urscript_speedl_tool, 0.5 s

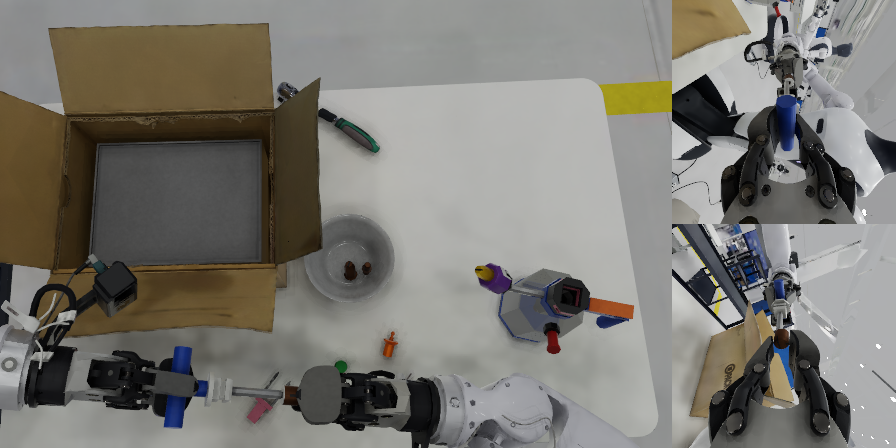R -37 683 -20, -95 -29 7, 30 -92 25, 18. L -154 652 -8, 96 28 -8, 29 -94 16, 19. Camera 970, 0 97 25, 100 0 0

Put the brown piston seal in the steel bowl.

speedl(in_tool([0.008, 0.032, 0.001, 0.00, 0.00, 0.00]), a=5) # right
rq_move(255) # right
speedl(in_tool([0.000, 0.000, 0.000, 0.00, 0.00, 0.00]), a=5) # left
rq_move(255) # left
